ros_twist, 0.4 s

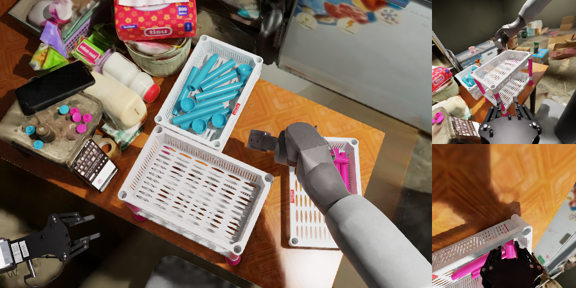R 573 -73 25, 37 -22 -90, 93 14 34, 28. L 174 281 228, 71 -65 -25, -70 -69 -18, 28. Camera 172 17 1018, 30 14 -94, 43 -90 0

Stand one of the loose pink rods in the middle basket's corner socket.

right_twist: {linear: {x: 0.007, y: 0.004, z: 0.001}, angular: {x: -0.01, y: -0.02, z: 0.00}}
right_gripper: {position: 0.000}
left_twist: {linear: {x: 0.000, y: 0.000, z: 0.000}, angular: {x: 0.00, y: 0.00, z: 0.00}}
left_gripper: {position: 0.027}
